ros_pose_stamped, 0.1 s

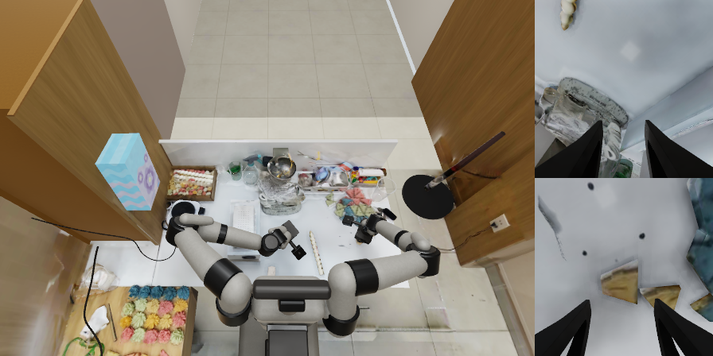R 332 -371 57, 0 1 -100, 89 -45 -1, 50. L 287 -9 194, 30 -7 -95, -59 77 -24, 33. Camera -111 47 1346, 50 2 -86, 1 -100 -1
right_pose: {position: {x: 0.3325, y: -0.3710, z: 0.0570}, orientation: {x: -0.853, y: -0.522, z: 0.000, w: 0.004}}
right_gripper: {position: 0.0498}
left_pose: {position: {x: 0.2872, y: -0.0089, z: 0.1944}, orientation: {x: -0.327, y: 0.932, z: -0.085, w: 0.131}}
left_gripper: {position: 0.0330}

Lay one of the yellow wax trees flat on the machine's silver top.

right_pose: {position: {x: 0.3322, y: -0.3711, z: 0.0570}, orientation: {x: -0.853, y: -0.522, z: 0.001, w: 0.004}}
right_gripper: {position: 0.0500}
left_pose: {position: {x: 0.2941, y: 0.0028, z: 0.2032}, orientation: {x: -0.341, y: 0.927, z: -0.082, w: 0.131}}
left_gripper: {position: 0.0336}
